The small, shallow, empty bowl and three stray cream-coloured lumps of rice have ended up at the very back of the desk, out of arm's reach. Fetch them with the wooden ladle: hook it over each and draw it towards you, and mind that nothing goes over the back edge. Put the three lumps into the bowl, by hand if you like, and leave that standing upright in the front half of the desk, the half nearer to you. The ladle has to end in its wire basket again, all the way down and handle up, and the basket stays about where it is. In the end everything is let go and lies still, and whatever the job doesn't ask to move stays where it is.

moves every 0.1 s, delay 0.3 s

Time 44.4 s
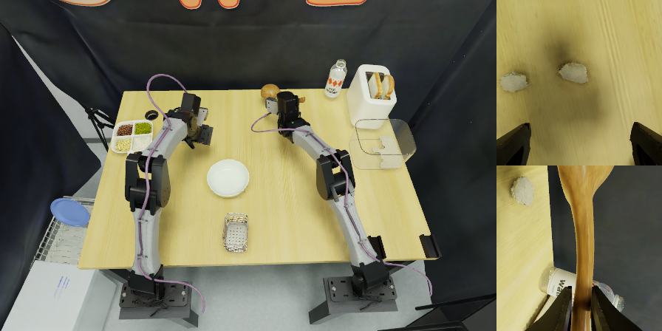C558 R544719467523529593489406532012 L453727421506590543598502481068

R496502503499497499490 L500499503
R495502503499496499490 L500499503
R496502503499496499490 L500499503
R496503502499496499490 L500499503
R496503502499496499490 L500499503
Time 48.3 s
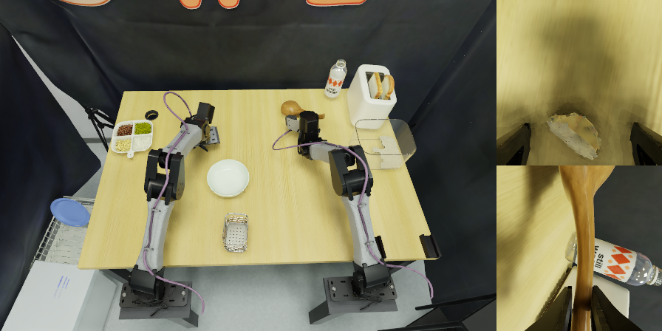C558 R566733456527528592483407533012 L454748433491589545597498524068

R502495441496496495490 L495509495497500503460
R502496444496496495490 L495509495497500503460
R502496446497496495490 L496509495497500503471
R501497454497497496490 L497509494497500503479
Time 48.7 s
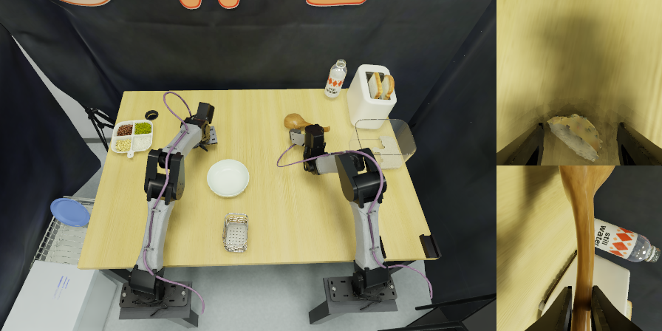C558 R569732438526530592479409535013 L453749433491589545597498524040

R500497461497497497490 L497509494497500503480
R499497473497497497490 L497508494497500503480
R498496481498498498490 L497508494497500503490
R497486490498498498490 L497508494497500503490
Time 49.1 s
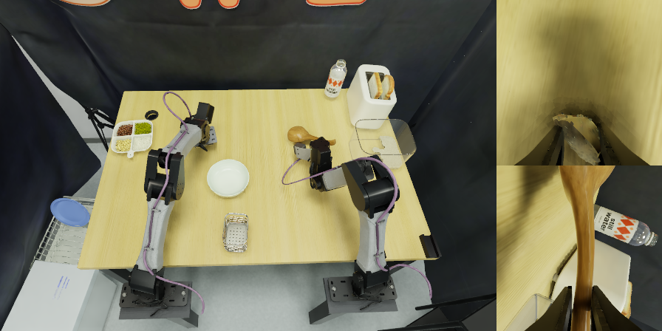C558 R571731422524530592476410536013 L453749433491589545597498524022

R496476495498498498490 L496509494497500503490
R496461499 L496509494497500503490
R495448503 L496508495497500502490
R494447506 L497508494497500503490
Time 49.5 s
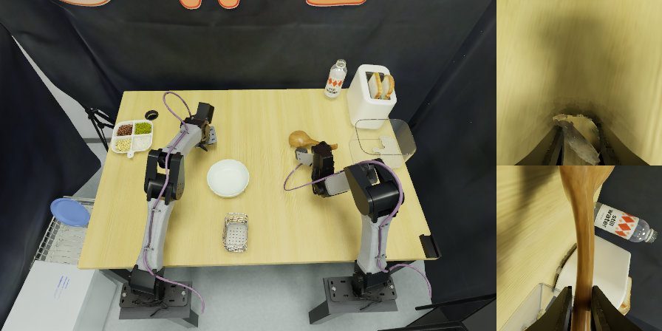C558 R572731417524531592475411537013 L453749433491589545597498524022

R495455505 L497508494497500502490
R497474500 L497509494497500503490
R497488497 L496508495497500503490
R497491497 L497508495497500502490
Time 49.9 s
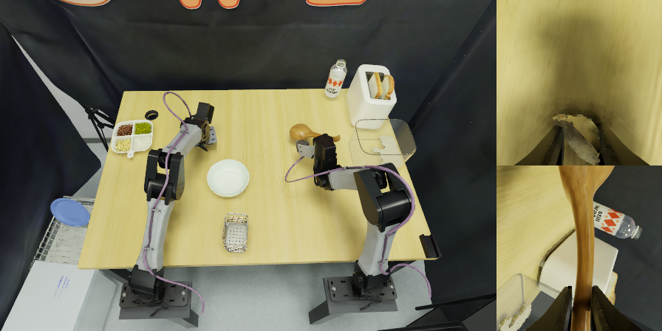C558 R571719419524531592474411537013 L453749433491589545597498524022

R497487498 L496508495497500502490
R497485499 L497508494497500502490
R497484499503499501490 L497508494497500503490
R497483500503499501490 L497509494497500503490
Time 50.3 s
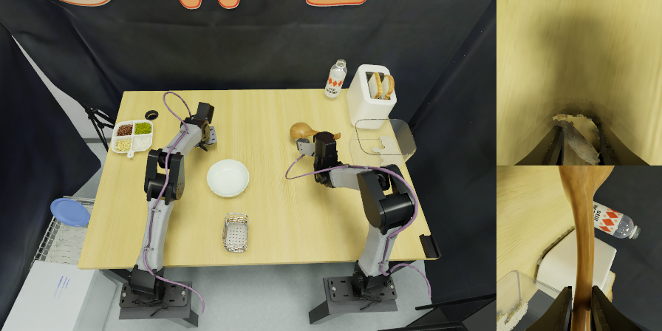C558 R571718419524533591473412539013 L453749433491589545597498524022

R497483500503499501490 L497508494497500502490
R497483500503499501490 L496508494497500502490
R497483500503499501490 L496508494497500503490
R497483500503499501490 L497509494497500503490
R497483500503499501490 L497509494497500502490
R497486500503499501490 L497508494497500502490
R497492501 L496508494497500503490
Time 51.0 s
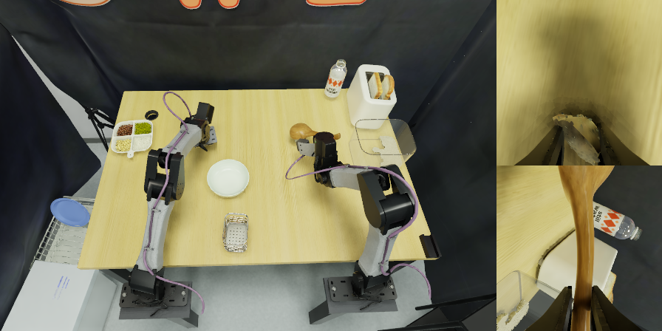C558 R571718419524534591473412540013 L453749433491589545597498524022

R498497500 L497509494497500503490
R498498500 L497508494497500502490
R498498500 L497508494497500502490
R498498500 L497508494497500502490
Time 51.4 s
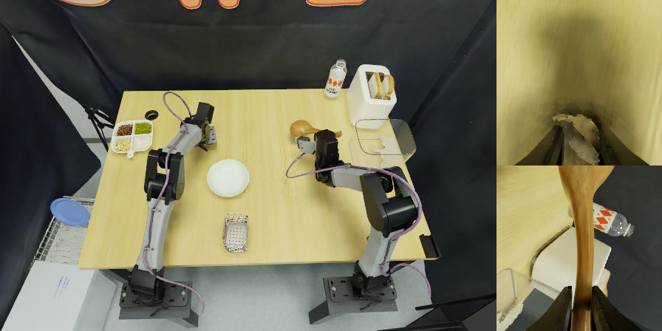C558 R571714419523532592473411538013 L453749433491589545597498524022

R498499500 L497508494497500502490
R498498500 L497509494497500503490
L497508494497500502490
L497508495497500502490
L496508495497500502490
L497508494497500502490
L497508494497500502490
L497502494497500502490
L497496493497500502490
L496478491497500502490
L496461490497500502490
L499444486498502502490
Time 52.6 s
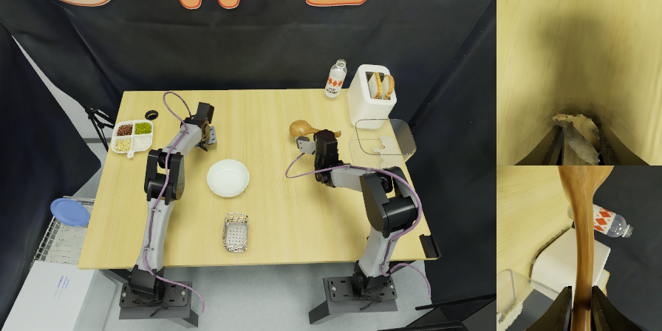C558 R571714419523532592473411537013 L453749433491589545597498524022

L503428486501504501490
L513429473501511501490
L523430464502518501490
L538443449501527500490
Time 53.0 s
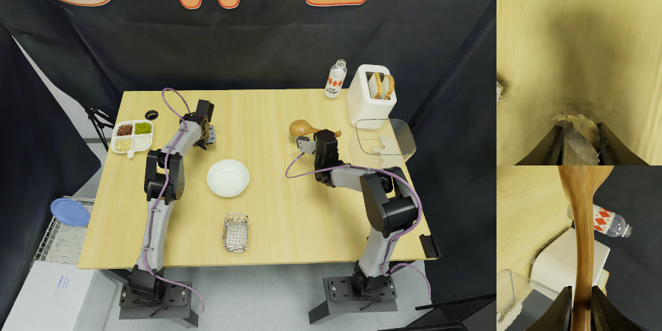C558 R571714419523532592473411537013 L452745430489591540597501524022

L549458440499534500490
L554470437498537500490
L553472440499538499490
L548476447501535498490
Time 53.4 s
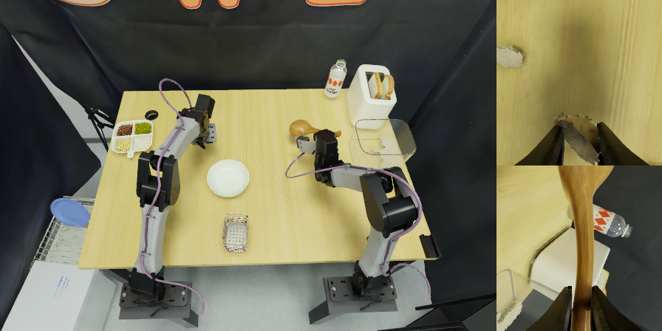C558 R571714419523532592473411537013 L458731418494592538600503510022

L542480453502532497490
L531494468503524497490
L522507480503518497490
L514517492504511497490
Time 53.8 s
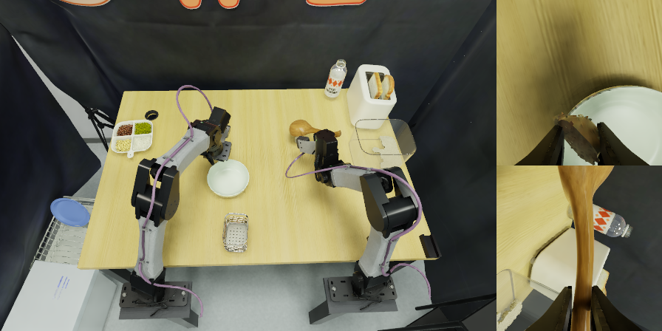C558 R571714419523532592473411537013 L473729399505595531597503475022

L509521499505507497490
L509519503506505496490
L510518505505504496490
L510513504504503497490
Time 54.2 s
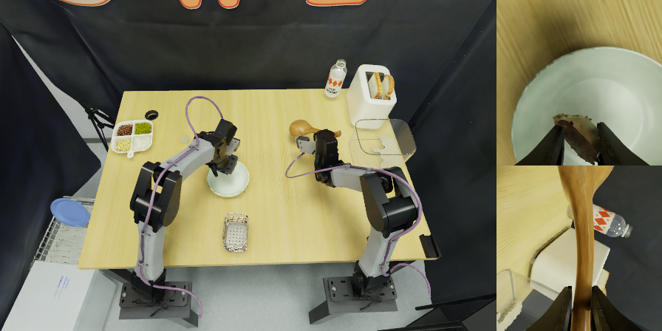C558 R571714419523532592473411537013 L478735391510596528592502460022

L509509503503503497490
L507503501503503498490
L507500500502503498490
L506499499502503499518
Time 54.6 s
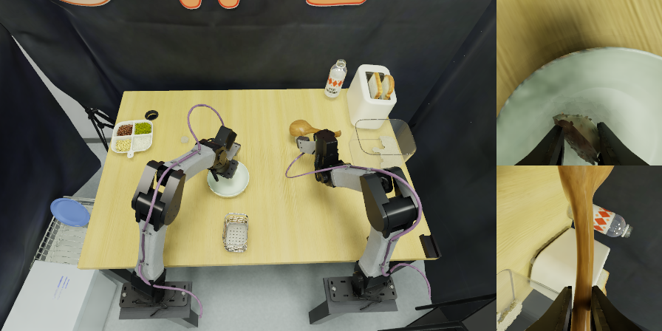C558 R570714419523532592473411537012 L479742392511595530591502460022

L505499497501503499518
L505499497501503499515
L505499496501503499500
L504500496500503499500
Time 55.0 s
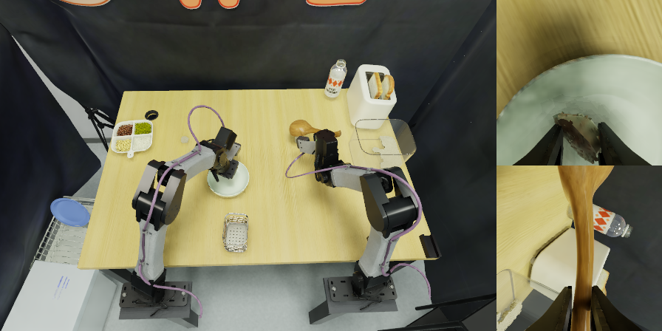C558 R570714419523532592473411537012 L479743393512594532591502460030

L504499496500503499500
R496497498499500499490 L505499496500503499500
R491493496498499499490 L505499496500503499500
R480484490496497497490 L505492496500503499500
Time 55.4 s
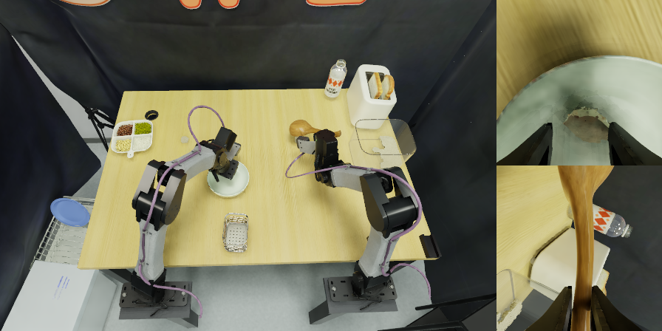C558 R570714419523532592473411537012 L479743393512594532591502460038

R472476485494496496490 L505485496500503499500
R462469477491494493490 L504466496500503499500
R457467471487493490490 L505447498501503499500
R456472463484493487490 L498437505503501498500
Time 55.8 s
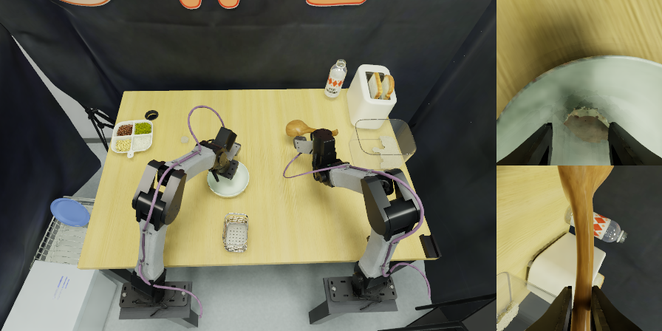C558 R565710417520533592471412538012 L479743393512594532591502460038

R458478459482493484490 L488434509504499498500
R461487454481493481490 L468448517504494498510
R464491451481493479490 L452463526504490498510
R466493447482492477490 L440478534505487498514
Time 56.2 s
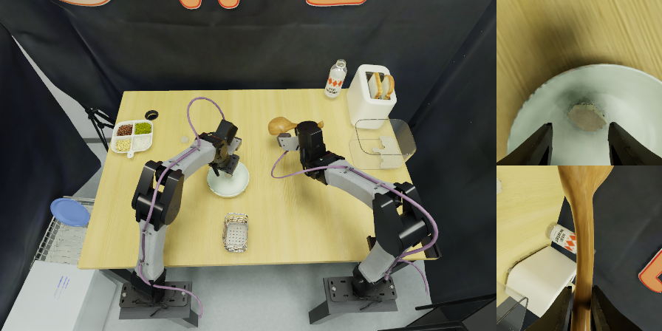C558 R547693409510536593462415537012 L480734395512594531591502460038

R469491445483492475490 L438486538506487498509
R471490442485491474490 L441491542507487498512
R473490441487491472490 L444497546507488498508
R474497440489490469490 L449500545507488498511
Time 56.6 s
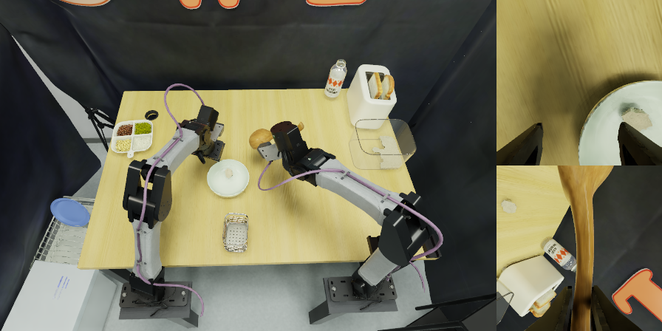C558 R529684394503546589445427540012 L463727403508593535596502473053

R474504441490490467490 L452498543507489498507
R473513443492489464490 L466494533506492498506
R473517444494488462490 L477491526506495499500
R477520447498488463490 L491490515505498499500
